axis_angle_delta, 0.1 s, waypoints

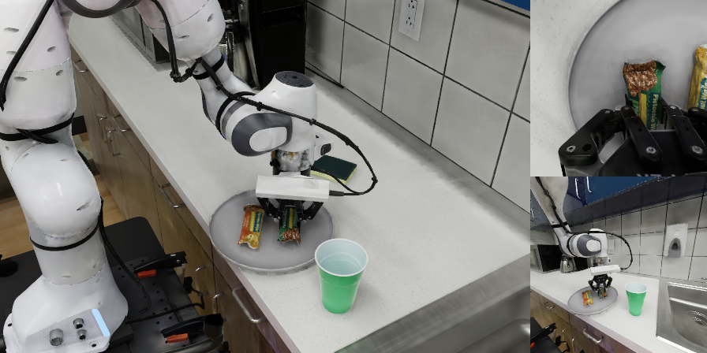R 432 -12 19, -1 0 -100, -84 55 0, 33. Camera -30 -799 818, 37 72 -59, 89 -46 -1

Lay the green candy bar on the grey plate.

position: 0.0 -0.1 0.2; rotation: 0.73 0.08 -0.68 0.3; gripper: 0.0
